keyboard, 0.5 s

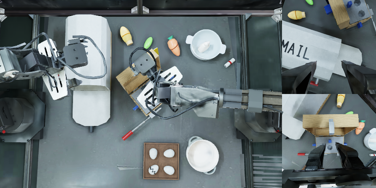R 40 708 113, -25 93 29, 77 1 64, 32. L -188 610 130, 34 93 10, 31 -1 -95, 45. Camera 851, 1 99 11, 100 -1 0

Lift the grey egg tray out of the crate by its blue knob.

R> a1 f33
